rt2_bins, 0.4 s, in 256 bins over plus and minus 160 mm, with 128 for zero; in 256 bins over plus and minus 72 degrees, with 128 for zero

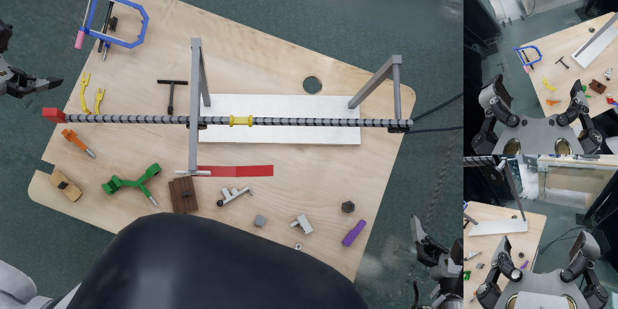R 353 -345 273, 92 26 -28, 27 -96 0, 121. L 351 459 287, 75 -29 -59, -36 -93 0, 121. Camera 193 9 1092, 15 6 -99, 37 -93 0

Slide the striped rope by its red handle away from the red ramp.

0 128 128 128 128 128 128 0 100 134 133 114 105 133 56
